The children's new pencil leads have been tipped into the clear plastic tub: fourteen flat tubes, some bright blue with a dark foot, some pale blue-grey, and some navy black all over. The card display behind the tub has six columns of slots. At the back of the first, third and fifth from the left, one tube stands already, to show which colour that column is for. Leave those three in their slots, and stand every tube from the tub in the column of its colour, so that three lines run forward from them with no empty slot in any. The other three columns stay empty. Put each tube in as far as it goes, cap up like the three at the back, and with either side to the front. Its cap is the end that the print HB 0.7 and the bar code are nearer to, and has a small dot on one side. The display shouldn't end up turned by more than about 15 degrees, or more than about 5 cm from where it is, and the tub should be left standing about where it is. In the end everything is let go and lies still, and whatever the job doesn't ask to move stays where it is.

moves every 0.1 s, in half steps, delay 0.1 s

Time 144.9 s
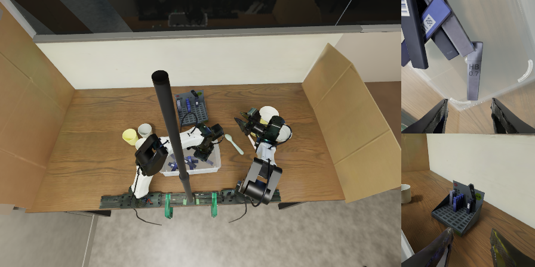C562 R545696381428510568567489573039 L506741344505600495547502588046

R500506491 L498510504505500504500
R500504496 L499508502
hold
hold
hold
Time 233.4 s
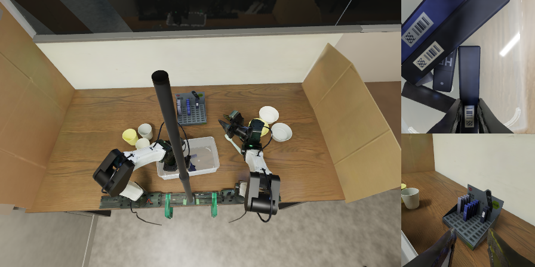C562 R525697379427511568567489574033 L464752334508600501491502400017

L494456489494500504500
L485440484491500509500
L524412529505474494500
L564394571520450476500
L576398584521422468500
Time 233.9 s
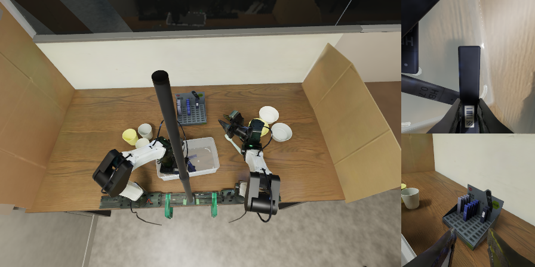C562 R525697379427511568567489574033 L461746327502599486497486401017

L566408572513406466500
L552424555502396468500
L549428551495394467500
L547430551491392467500
L549428556489392466500
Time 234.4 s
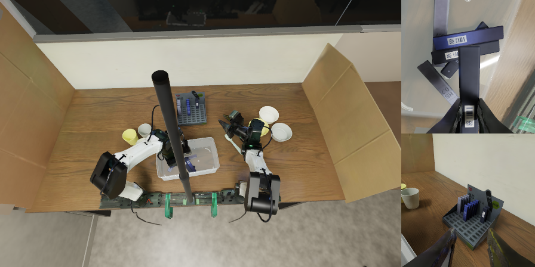C562 R525697379427511568567489574033 L470736334522597490549480415017

L547426555486394465500
L545424554481394465500
L543424551477396465500
L541422550472398465500
L538420551468400463500
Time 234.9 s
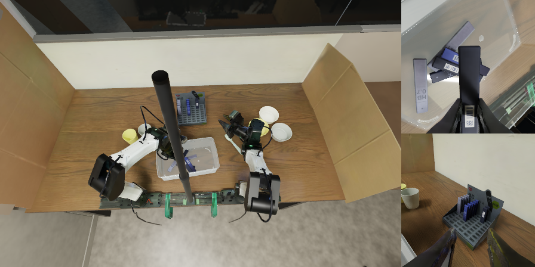C562 R525697379427511568567489574033 L476731338542590492585458468017

L536420550466402464500
R478504485501492498500 L533418548461406464500
R457508469502486496500 L530416545457408465500
R427508444505476494505 L526416543453410463500
R403504424508466493505 L525412542449412463500
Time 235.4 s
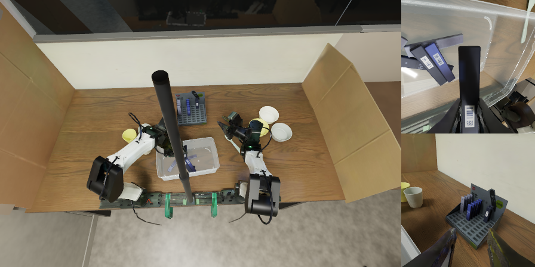C562 R521698376425511565564489576034 L481724343560580496576444534017

R401502410510462492506 L520412538444416463500
R405502405512460492500 L519414535440420463500
R415504403513462495505 L514416535445428466500
R423506405513462495500 L510418531449436468500
R440506419510470498500 L504428529463450474500
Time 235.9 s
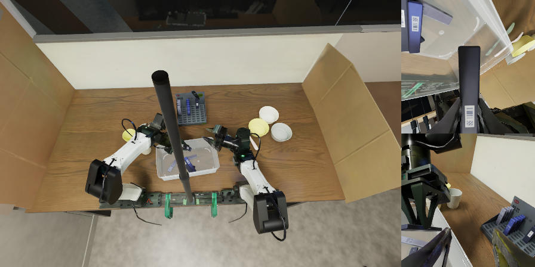C562 R504699358411511545542482589042 L484716347574567499540456581017

R453504434510476498500 L499436526479462479500
R474504461505486498500 L499448522493476486500
R486502483503492499500 L499458517503486493500
R492504494 L500464515509492495500
R492504494 L499466517512494497500
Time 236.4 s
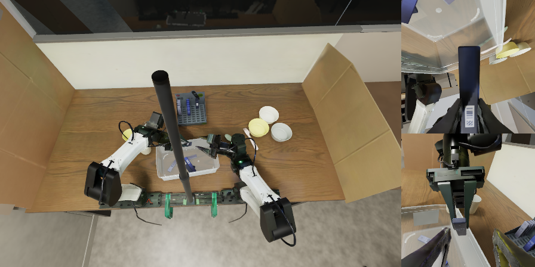C562 R496699347406510532529477593044 L485711349580560502517474595017

R492504494 L499466517514494498500
R491502496 L499468517514494498500
R495502497 L499470517514496498500
L498478514511496501500
L499486513508498502500
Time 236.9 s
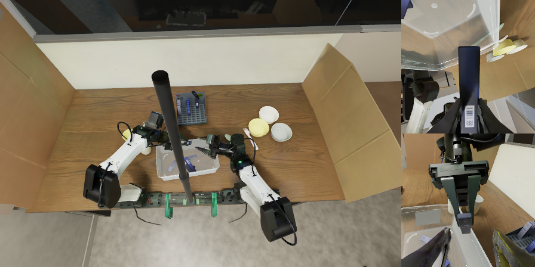C562 R495699346405510530527477593044 L485708349581558504515472595017

L499490511506498501500
L499494506
L498496504
L499498502
hold
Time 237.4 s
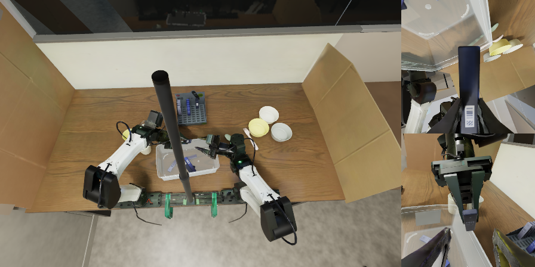C562 R495699346405510530527477593044 L484707351581558507514469594017

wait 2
R487498500512488497500
R471496502526474492500
R463498509524474491500
R458486518520476494500
R464474516518484499500
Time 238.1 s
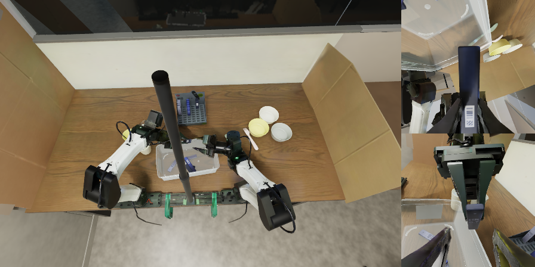C562 R491704348404514523518472594044 L484707351581558507514469594017

R467476513513488501500
R474478503508492502500
R477480502504494502500
R485476504505496503500
R491474509505498503500
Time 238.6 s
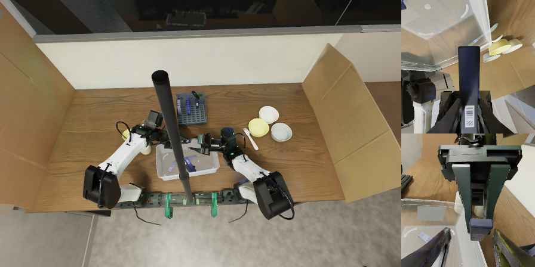C562 R486705348402515516511469595044 L484707351581558507514469594017

R495472511507500503500
R495472511507500503500
R496474509505500503500
R496474509505500503500
R497480507504500502491
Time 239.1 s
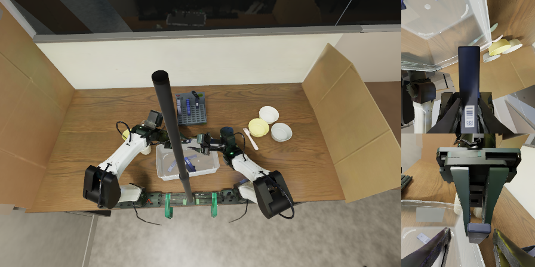C562 R485703348402514516511468594044 L484707351581558507514469594017

R498490504502500501491
R500498500500500500482
R500500500500500500482
R500500500500500500482
R500500500500500500486
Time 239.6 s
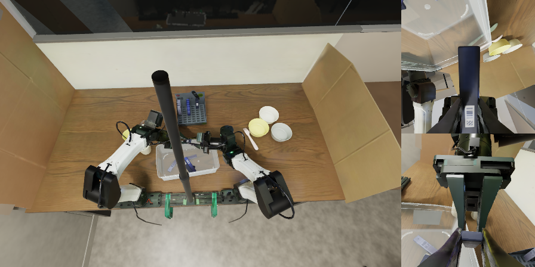C562 R485701349402513516511467594019 L484707351581558507514469594017

R500500500500500500487
R500500500500500500492
R500500500500500500492
R500500500500500500492
hold
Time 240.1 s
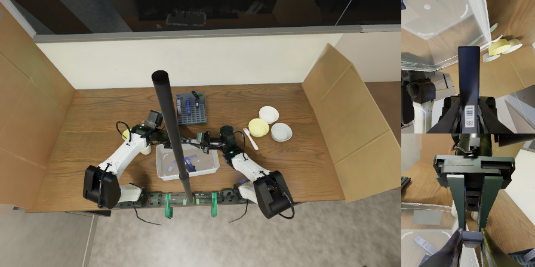C562 R485701349402513516511467594018 L484707351581558507514469594017

hold
hold
L501500498500500500523
L501500498500500500523
L501500498500500500512
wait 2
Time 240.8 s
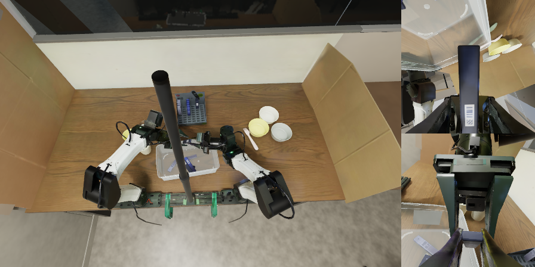C562 R485701349402513516511467594018 L484706351581558508514468594039

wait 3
L483496490511512505500
L465492480523524508500
L445490490552538511500
L436488505578550512500
R504504548485526500490 L432496508592560516500
R509508595471550500490 L435502503597566519500
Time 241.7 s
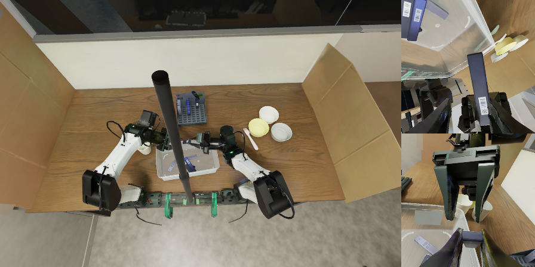C562 R485701349402513516511467594018 L475707349578562507530454583039

R512512636460568501490 L438504500600570522505
R517512653454578503490 L438506496599572524505
R523516659455582508490 L437512488595574529500
R531518657457584511490 L439518485594576530500
R536528651460584515490 L440520481591578531500
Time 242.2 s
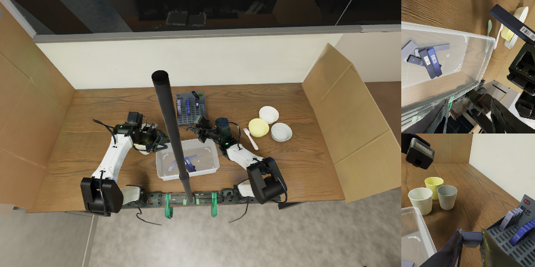C562 R486704374416523550548487587018 L462707348574566513560426531044

R541526645463584518490 L442522478589578532500
R547528632468582521490 L445524472586580533500
R550526625474580523490 L447526467583582534500
R551530614478576523490 L451528464580582533506
R551530605485572524490 L453526463578584532506
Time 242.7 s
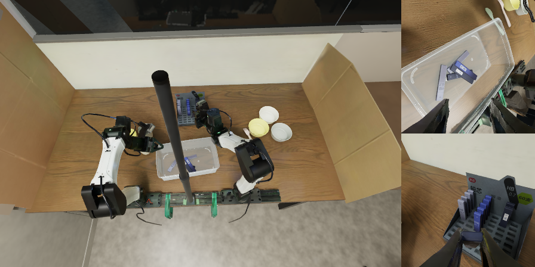C562 R492712401447532579584507554018 L451708344569570518571440463045

R545530594490566522490 L457524460576586531500
R540532585493562521490 L462522458576588531500
R523536574494546517490 L466520460570580530500
R511536567496532514490 L468520463563572527500
R502534552498520510490 L474518470546554519500
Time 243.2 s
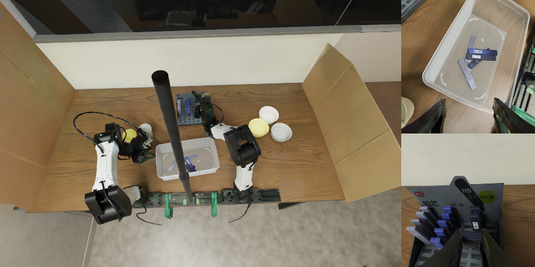C562 R498719419475535590597517520018 L442710338565574521550480415049

R499530539499512506490 L480516477531538514500
R500524524500508504490 L490514484518524508500
R501520516500506504490 L498514486507514503500
R502520510500504504490 L500514487499508502500
R501520507502504505490 L501512487496504500500
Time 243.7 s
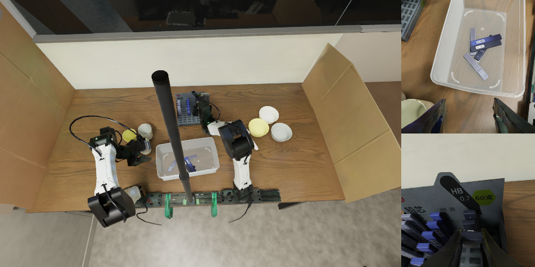C562 R497725425480536591597518515018 L439711336562574523533502406049

R503522503 L501512489494502499500
R504526500 L501512489495502497500
R504528495 L501510489495502497500
R504532491 L501506494
R505536489 L501504498
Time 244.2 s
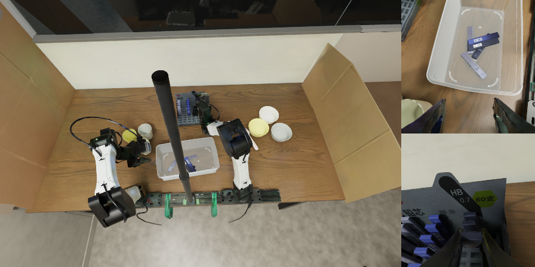C562 R497726427479532592597519515018 L439712334563575522532501405049

R506540487493502501490
R507540485494502499490
R507538485494502499490
R507536485494502499490
R506536487494502499490
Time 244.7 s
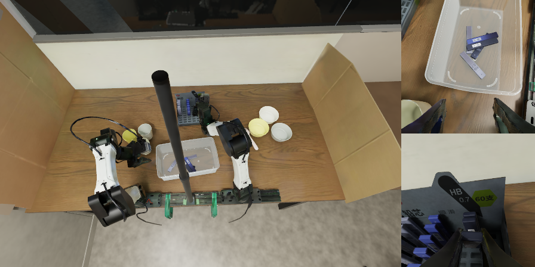C562 R497726427480532593597520515018 L439712334563575521532500405049

R506536487494502499490
R505530489494502499490
R502516492
R501510494
R500510496
